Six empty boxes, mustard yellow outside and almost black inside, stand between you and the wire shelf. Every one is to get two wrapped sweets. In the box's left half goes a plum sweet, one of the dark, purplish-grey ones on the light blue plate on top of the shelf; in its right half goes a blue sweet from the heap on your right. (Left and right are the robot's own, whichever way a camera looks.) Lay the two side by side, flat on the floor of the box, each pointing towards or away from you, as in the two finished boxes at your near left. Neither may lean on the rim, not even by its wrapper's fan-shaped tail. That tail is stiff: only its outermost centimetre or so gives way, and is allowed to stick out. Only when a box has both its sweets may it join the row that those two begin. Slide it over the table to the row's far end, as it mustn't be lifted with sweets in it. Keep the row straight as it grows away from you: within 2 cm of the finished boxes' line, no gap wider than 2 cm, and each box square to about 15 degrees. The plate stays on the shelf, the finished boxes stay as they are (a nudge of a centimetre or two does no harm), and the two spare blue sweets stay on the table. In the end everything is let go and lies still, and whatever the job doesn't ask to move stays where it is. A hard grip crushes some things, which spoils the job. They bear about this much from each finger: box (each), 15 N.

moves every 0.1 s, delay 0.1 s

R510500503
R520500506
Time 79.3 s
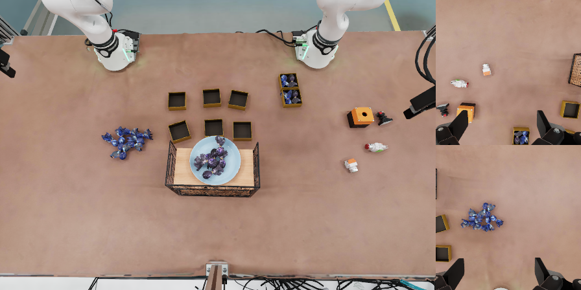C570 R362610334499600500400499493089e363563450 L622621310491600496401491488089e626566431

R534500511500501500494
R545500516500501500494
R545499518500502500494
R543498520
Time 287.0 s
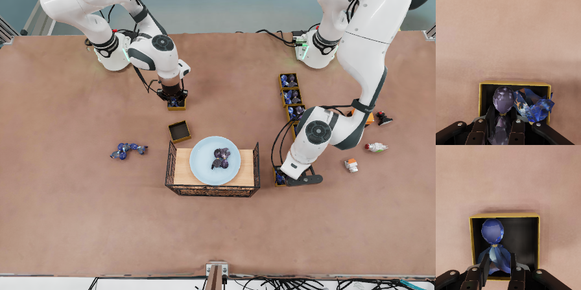C570 R446726385492600496600508499030e386571427 L572730297502599487400501491025e607593392

R495469487 L530494504
R496472485501497501500 L536494508500500501500
R498481490502497501500 L540494511
R499489496502498501500 L541494514499501501500
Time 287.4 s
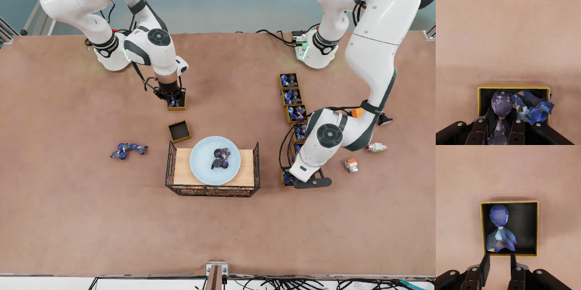C570 R444718381491599495600508499030e383568432 L581731295502599488400501492025e610593391

R500495500502498501500 L535493514499503501500
R501498503502498501500 L530493514499503502500
R501498503502498500500 L521493513498503502500
R501498502502498500500 L515494512498502502500
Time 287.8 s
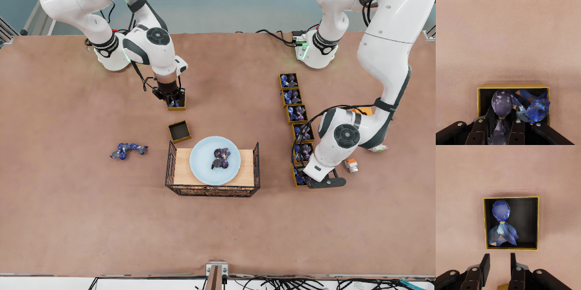C570 R444716380491599494600509499030e382568433 L593731296502599488400502494025e615591392

R501498501 L507494512498502502500
R500497500 L501494512
R500498499 L498493511
L498493510
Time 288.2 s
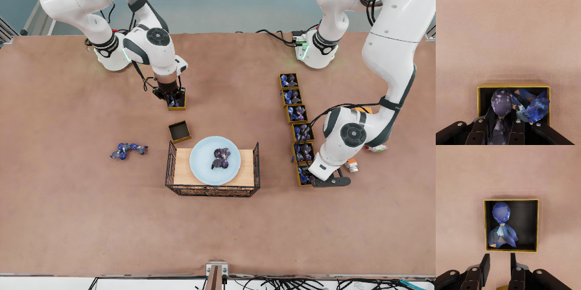C570 R444716380491600496600509501030e382568433 L596731297502599488400501496025e617590392

L498493509
L500494509
L500488508
L500483506
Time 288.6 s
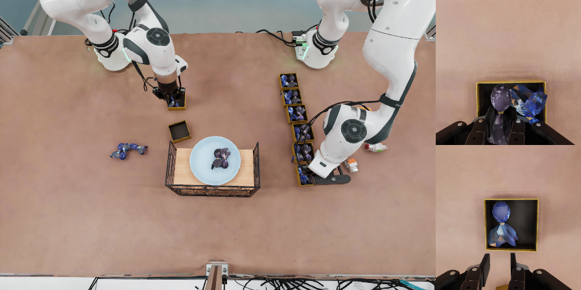C570 R445716380491600496600509501030e382568433 L595729298501599487400500496025e618589394

L498478505
L497477506
L498481508
L498485511
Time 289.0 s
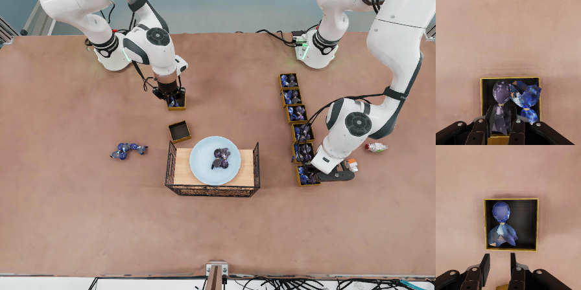C570 R445716380491600496600509501030e382568434 L595723299500599485400500497025e618585398

L499490512
L499493512503499500500
L499495511503499500500
L499495510
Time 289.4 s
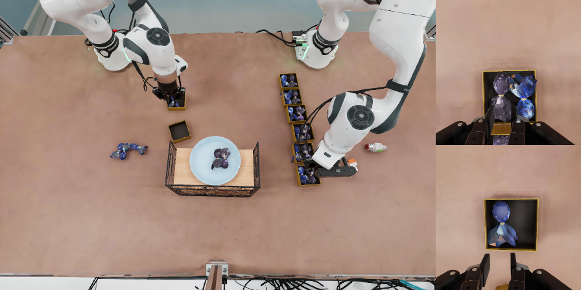C570 R445716380491600496600509501030e382568434 L594719301500599485400499497025e619582401

L499495509
L499495508
L499497506
L500498504
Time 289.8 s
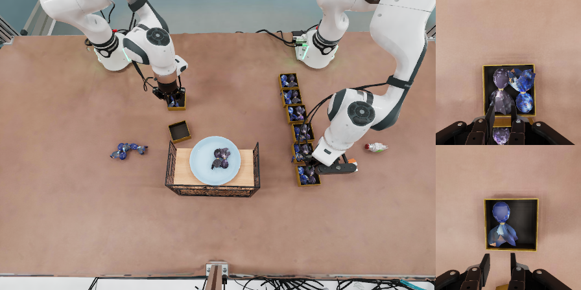C570 R445716380491600496600509501030e382568434 L594717304500599485400499497025e619580403

L500500502
hold
hold
hold
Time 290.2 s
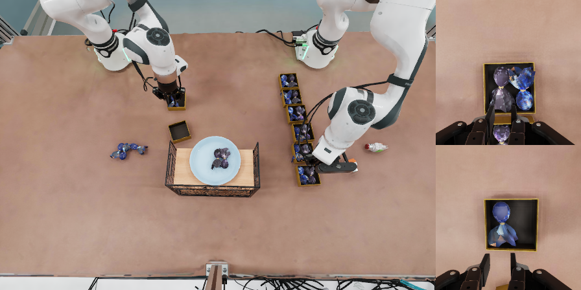C570 R444716380491600496600509501030e382568434 L594717304500599485400499497025e619580404

hold
L499499498
L499499496
L499499496
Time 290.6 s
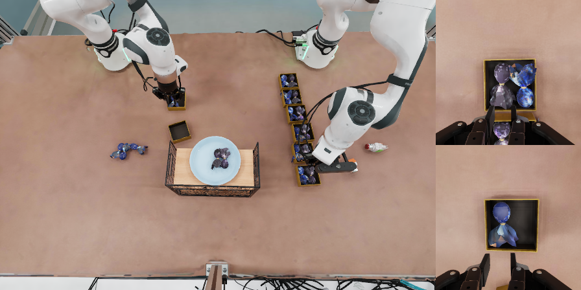C570 R444716380491600496600509501030e382568434 L594717305500599487400500496025e619580404

L499500496
L499501497
L499502498
L499502499
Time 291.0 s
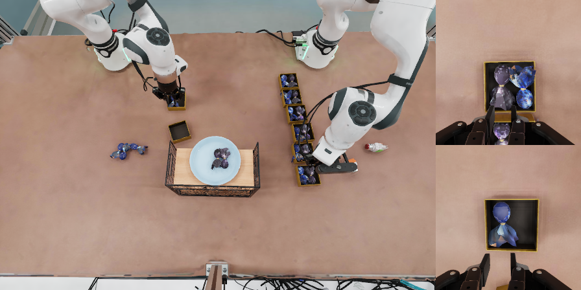C570 R444716380491600496600509501030e382568434 L594716305500599487400500496025e619580404

L499503499
R493496493500505500500 L491502506500499500500
R486493487500511499500 L482501513500497500500
R479490480499515499500 L471500522501496500500
R475489476499518499500 L464499530501494500500
R475489477498518499500 L463497535501493500500
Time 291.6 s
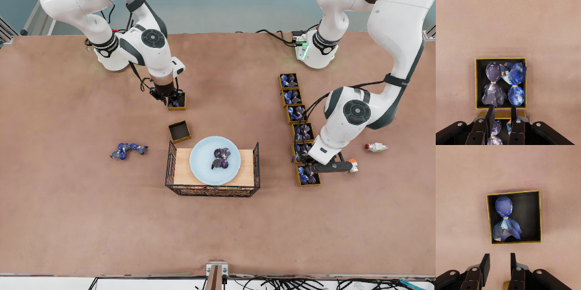C570 R441714377492600497599507492030e381567435 L589717307500599488400499495025e617579404

R476490478498519499500 L465495538500493500508
R477491480499519499500 L467492539500492500508
R477492480499519499500 L469491540500492500507
R483495485499514500500 L480491531499494499500
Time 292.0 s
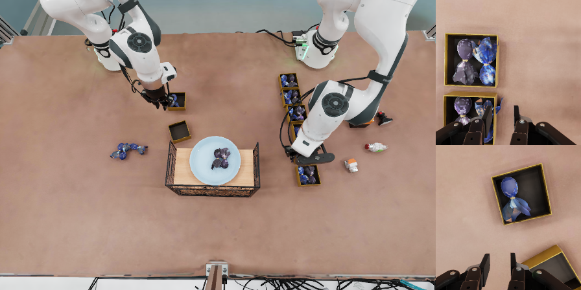C570 R434711370494600497597505476030e378566436 L576717315499599489401498489033e613578406

R483495485499514500500 L480492532500494499500
R482496485500515500500 L478492532500493499500
R479495482500518500500 L472492535500492499500
R483496484500514500500 L479493529499494499500
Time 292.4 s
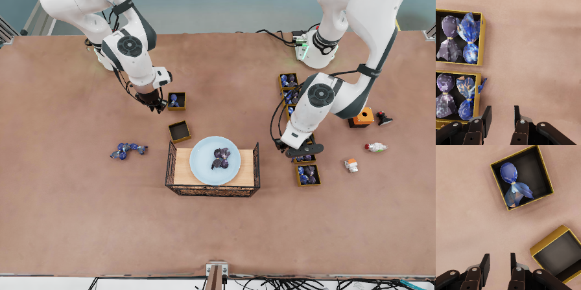C570 R429709365494600497593504463030e377566437 L567716322499600490401498484033e611577410

R483496482499515500500 L477493530499494499507
R483496481499516499500 L477493531499494499507
R481495479500518499500 L473493533499493499507
R486496482500514499500 L480494527499495499500
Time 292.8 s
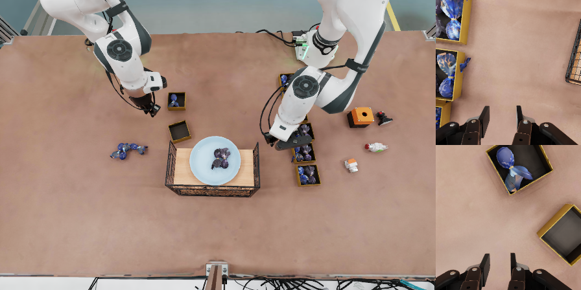C570 R423708361495600498587503451030e375566437 L557715330499600491402497479039e608576412

R485496480500514500500 L479494528499494499500
R484497479500515500500 L478494528499494499500
R482497477500518500500 L473494531499493499500
R486498481500514500500 L480494526499494499500
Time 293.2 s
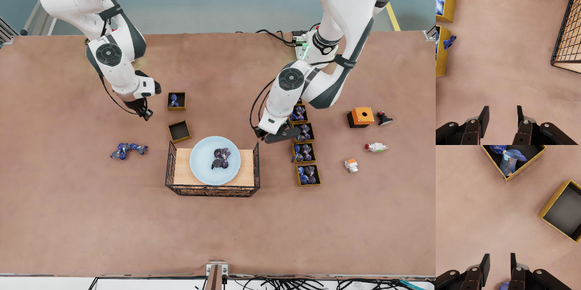C570 R418707356496600497580502440030e374566436 L548715336499600492403497475040e605575414

R485499479501515500500 L478494526499494498506
R484500478501516499500 L477494525499494498506
R481501475501518499500 L472494526499493499506
R478502471501520499500 L468494526499493499500
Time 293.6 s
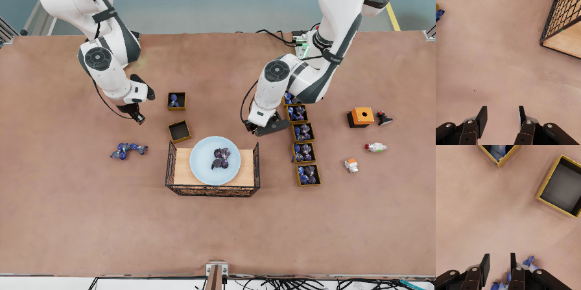C570 R413705352496600497571501429030e373566436 L539715344499600494405497470046e602575416

R476504470501521499500 L466494524499493499500
R475506467502522499500 L467495521499493499500
R475508466502523499500 L468497519498494499500
R476510465502522499500 L465500519499493499506
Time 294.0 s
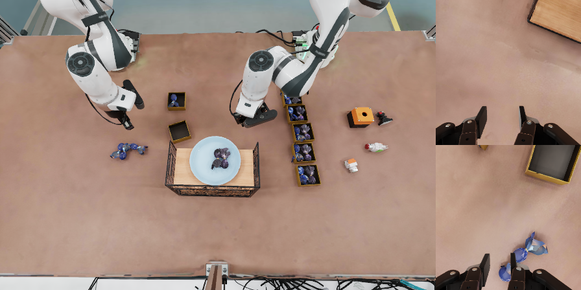C570 R404703345498600497556499417030e371566435 L528713353499600494406497465046e599575418

R478512465503522499500 L462502520499493499506
R480514467503520499500 L461504519499493499506
R480514468503520499500 L458506518499493499505
R480514468503519499500 L458507517499493499500
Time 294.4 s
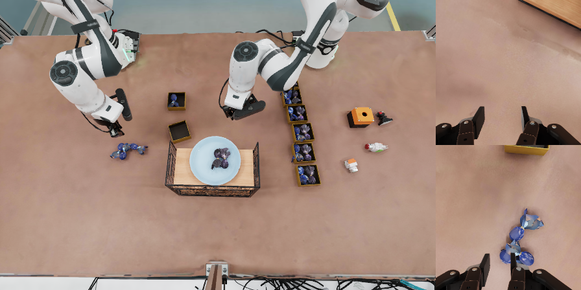C570 R397703338499600497539498408030e370567431 L517712360499600495408497460052e596576420

R479514468503519499500 L457508517499493499500
R485513474503515500500 L468508510499494498500
R487513476503513500500 L468508510499494498500
R488514478503513500500 L465508510499494498500
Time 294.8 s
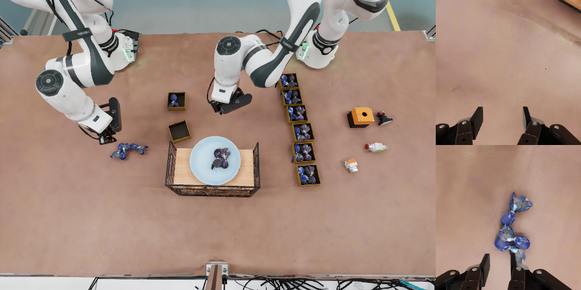C570 R391703332500600498525498403030e369568427 L506712367499600496411497455056e590579420

R487513477502513500500 L460507513499493499500
R489514480502511500500 L468507509498494499500
R492514484502507501500 L466508510498494499506
R496514488503505501500 L464509511498494499506
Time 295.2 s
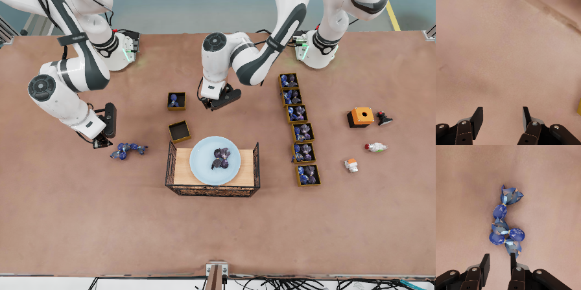C570 R388703328501600498516498401030e369569425 L496713372499600498413498451056e585582419

R498513490503504501500 L459509513498493499506
R498513490502503501500 L467508509498495499500
R498513490502503501500 L465509509498494498500
R498513492502502501500 L464509509498494498500
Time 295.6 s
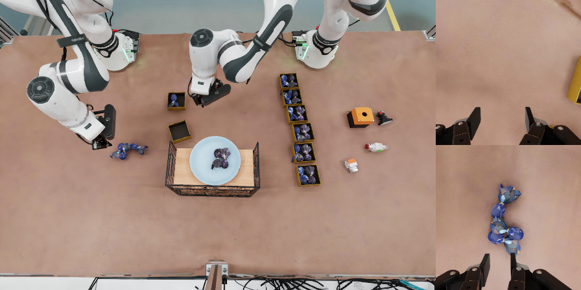C570 R388703327501600498514498401030e369569424 L486714378499600498415498447062e580585420

R498512494 L459509511498493499500
R498508497 L466509507498494499500
R498504499 L464510509498494499506
L462511509498493499506
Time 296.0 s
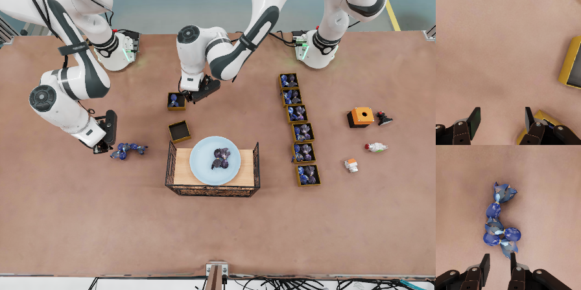C570 R387707325501600501512500401030e369571419 L476714383499600499418499443062e574590420

R499496502 L457511511498493499506
R499495502 L466510507498494499500
R499496503 L463511509498494499500
R499496503 L461511509498493499500
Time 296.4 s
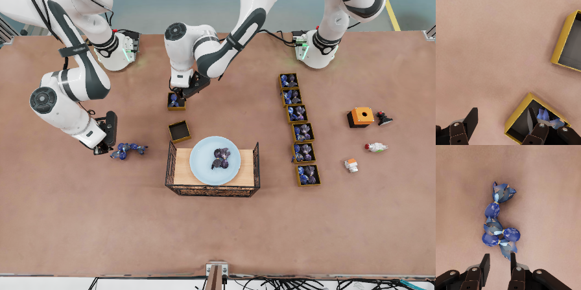C570 R387707325501600501512501401030e369571419 L466715388499600501420500440068e569596421

R499496503 L456511511498492499500
R499496503 L464510507497494499500
R499496503 L464511507497494499507
R499497503 L466512506497494499507
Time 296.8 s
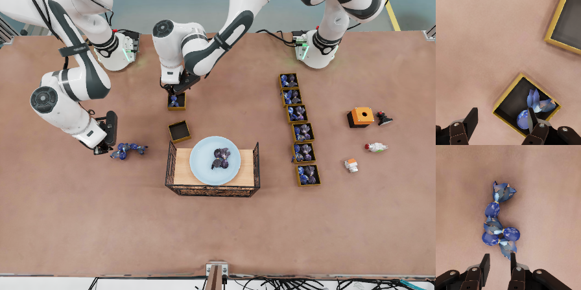C570 R387707325500600500512500401030e369571419 L456716393499600502423501436068e563603422

R499499503 L468511504497493499507
R499500503 L470510503497494499500
R499501503 L474510501497494499500
R499501502 L477509500497495499500
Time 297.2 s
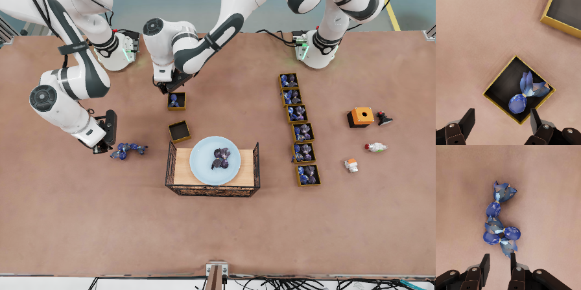C570 R387706325500600500512500401030e369571420 L448717397500600502425502434075e558610423

L481509499497495500500
L483508498496495500500
L485508499496496499500
R501500498 L487508499497496499500
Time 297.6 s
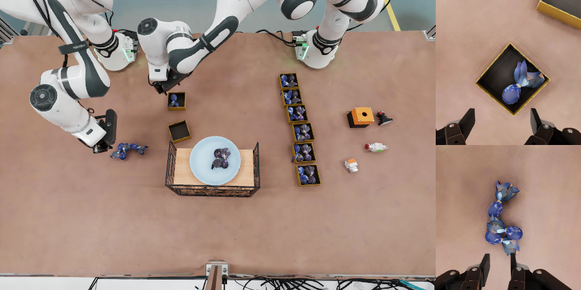C570 R387706326500600501512501401030e369571420 L443718399500600503427502432075e555615424

R501500498 L487507499497496499500
R501500498 L487508498497496500500
L490508497497496500500
L493508497496496500500
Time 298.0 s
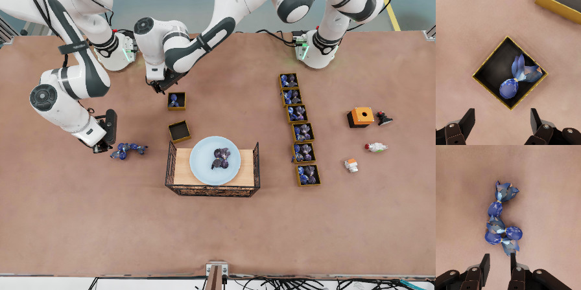C570 R387706326500600501512501401030e369571420 L440718400500600503427502431075e553619425

L495507497496497499500
L497506497496497499500
L497505496496497499500
L497506496497497499500
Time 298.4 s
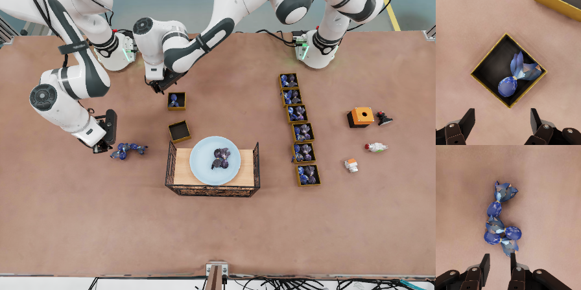C570 R387706325500600500512500401030e369571420 L440718400500600503428502431075e553620425

L497506496497498499500
L498505497
L498503498
L500501498
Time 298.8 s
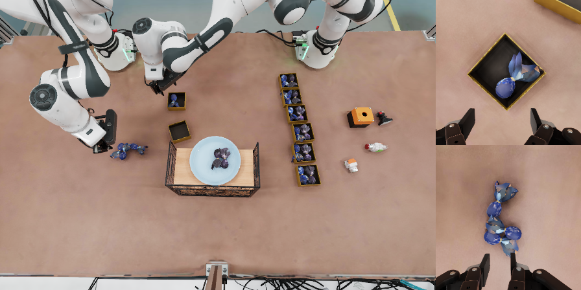C570 R387706325500600500512500401030e369571420 L439720399501600500429501429075e552622426

L501499498
L502498498
L502498498
L502498499
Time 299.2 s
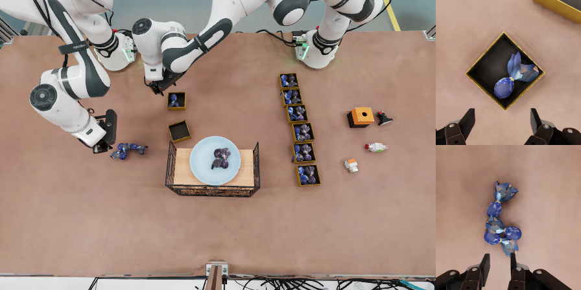C570 R387706325500600500512500401030e369571420 L439720399501600500429500429075e551623426

L502499499
L502499499
L502499499
L502499499
L502499499
L502499499
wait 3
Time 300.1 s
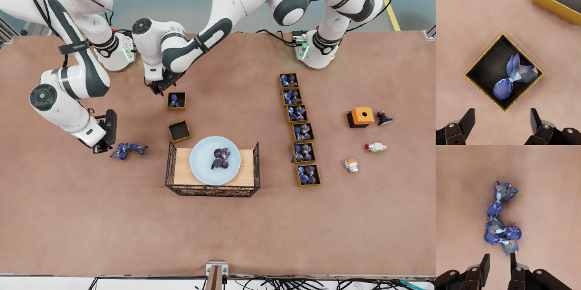C570 R387706325500600500512500401030e369571420 L439720398501600499429500429075e551623426

L501499501
L501499501
L501499502
L501508500500499500500
L502516498500498500500
L501525498
L499531498
L496533498
L493534498
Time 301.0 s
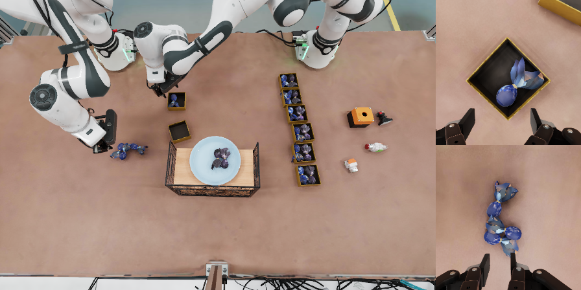C570 R387706325500600500512500401030e369571420 L441724398503600500430502429075e551624426

L492526498500499503500
L492518497499499503500
L494510493499499503500
L497505491499499503500
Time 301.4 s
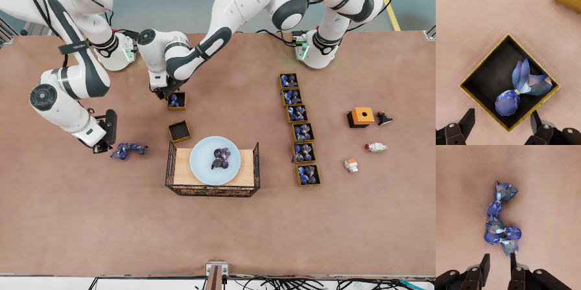C570 R387706325500600500512500401030e369571420 L441730399503600500430502429075e551626426

L502504488
L507503487
L516502492499503502500
L523499497499505502500
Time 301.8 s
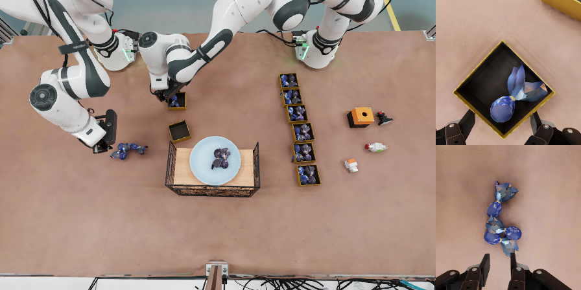C570 R387706325500600500512500401030e369571420 L442731396502600500431501428075e552625424

L534497496500506501500
L544496493500505501500
L550496487500503501500
L552497482
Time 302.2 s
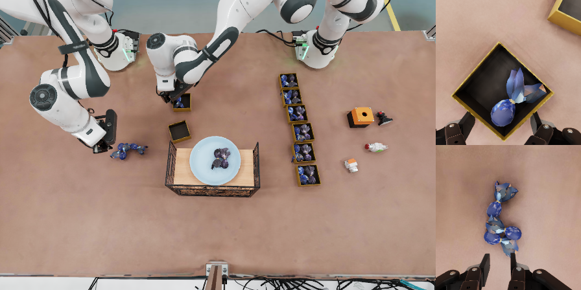C570 R387706325500600500512500401030e369571420 L450731394501600500429501430075e555616422

L550497482
L549498481
L547499481500500502500
L545499480
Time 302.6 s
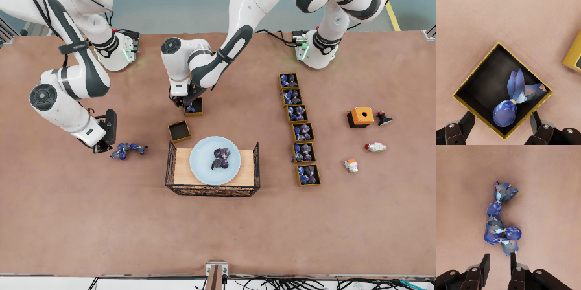C570 R387706325500600500512500401030e369571420 L464730387502600500429501430075e562605419

L545499479500499502500
L545499478
L544498478500499502500
L543498477
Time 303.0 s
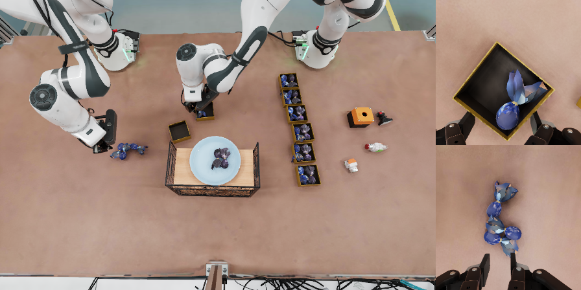C570 R387706325500600500512500401030e369571420 L477731381503600500430502429075e569598417

L543497476500498503500
L542497476500498503500
L543497476499498503500
L543497476499498503500
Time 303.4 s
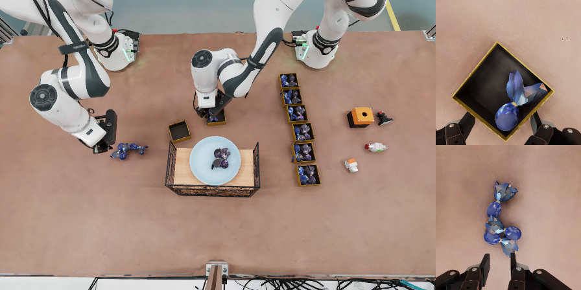C570 R387706325500600500512500401030e369571420 L491731375503600500431502428075e575593414

L542497476499498503500
L542497475500498503500
L541497474500498503500
L540497474500498504500
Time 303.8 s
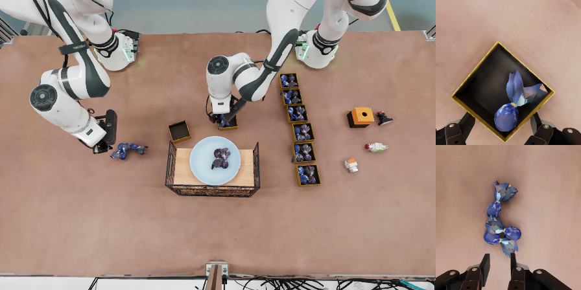C570 R387706325500600500512500401030e369571420 L504731368504600500432502427075e581589413

L540497474500497504500
L540496475500497504500
L539496475500497504500
L539496475500497504500
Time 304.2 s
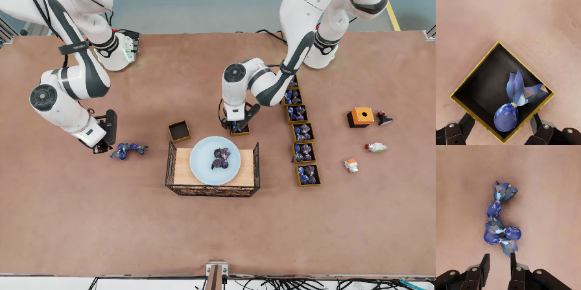C570 R387706325500600500512500401030e369571420 L517732361504600500433502426075e587586411

L539496475500496504500
L538496475500496504500
L537497473500496504500
L537497471499496504500
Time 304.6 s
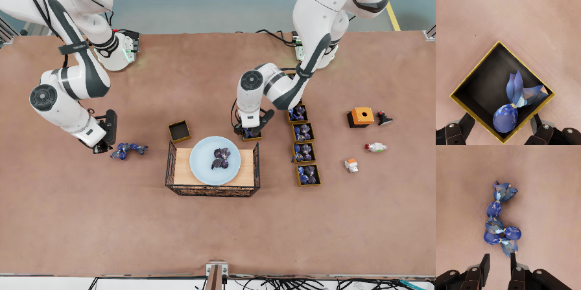C570 R387706325500600500512500401030e369571420 L531732354504600500435503424075e592584410

L535498470499497504500
L532499466499496504500
L529499462499496504500
L526500460499496505500
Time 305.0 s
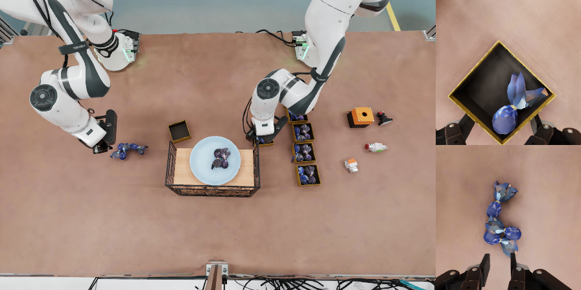C570 R387706325500600500512500401030e369571420 L543732346504600500436503423075e596583407

L519500454499496505500
L513501449499496504500
L508502444499496504500
L503505441500496503500
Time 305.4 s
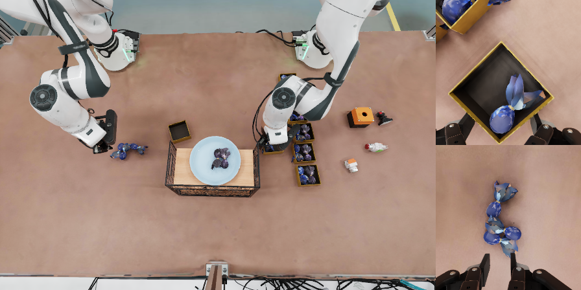C570 R387706325500600500512500401030e369571420 L552731336503600499438501421075e600584405

L500508440501496503500
L499510439501495503500
L498511437501495503500
L498510437501496503500
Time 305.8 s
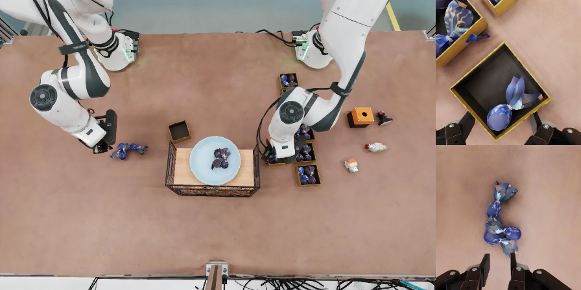C570 R387706325500600500512500401030e369571420 L555731323503600499441501419075e601588400

L498510437501496503500
L498509437501496503500
L499509437501496503500
L498509437501496503500
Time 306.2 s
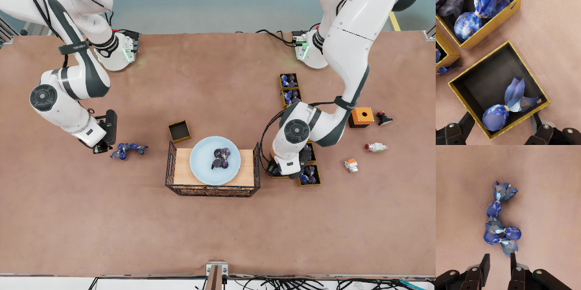C570 R387706325500600500512500401030e369571420 L557731308503600499444501417075e601595393

L498508437501497504500
L497508440500497504500
L497509446500497504500
L496509453500498503500
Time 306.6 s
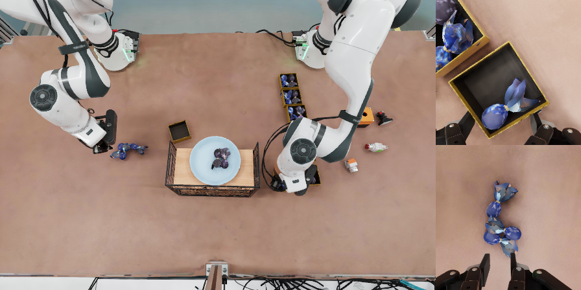C570 R387706325500600500512500401030e369571420 L560731294503600500447501415075e601603387

L494509464500499503500
L492507469500499503500
L492505473500499504500
L493503475500499504500
